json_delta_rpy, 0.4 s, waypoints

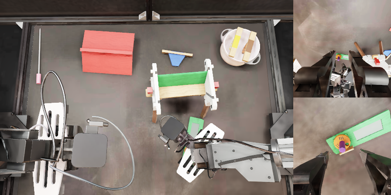R -23 -129 57, 0 0 -100, 79 -61 0, 55. L -2 140 243, 0 -30 -95, 100 0 0, 21. Camera 4 -1 705, 20 1 -98, -1 -100 -1

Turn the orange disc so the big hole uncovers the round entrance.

{"right": {"position": {"x": -0.7, "y": 0.5, "z": -7.4}, "rotation": {"roll": -0.2, "pitch": -0.1, "yaw": 27.1}, "grip": 0.95}, "left": {"position": {"x": 0.0, "y": 0.0, "z": -0.1}, "rotation": {"roll": 0.1, "pitch": 0.0, "yaw": 0.0}, "grip": 0.38}}
